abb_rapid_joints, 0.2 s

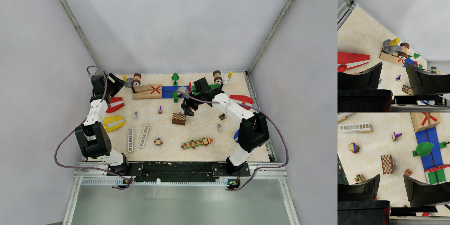R joints 28 96 77 -38 -30 -37, 332 -58 152, 19 67 -72, 96 -28 -2, 72. L joints 13 90 67 -5 16 -36, 467 351 216, 89 -8 -44, 24 -75 62, 72. Camera -156 12 972, 49 4 -87, 1 -100 -4
T_ROB_R: MoveAbsJ [27.7,95.8,76.9,-37.5,-29.6,-37.3], vmax, fine, tool0;
T_ROB_R: g_MoveTo 71.9;
T_ROB_L: MoveAbsJ [13.0,89.5,67.4,-5.3,16.5,-35.6], vmax, fine, tool0;
T_ROB_L: g_MoveTo 72.2;

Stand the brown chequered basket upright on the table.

T_ROB_R: MoveAbsJ [30.6,98.2,76.7,-38.7,-28.9,-41.8], vmax, fine, tool0;
T_ROB_R: g_MoveTo 72.0;
T_ROB_L: MoveAbsJ [11.3,89.0,66.7,-3.2,21.6,-36.0], vmax, fine, tool0;
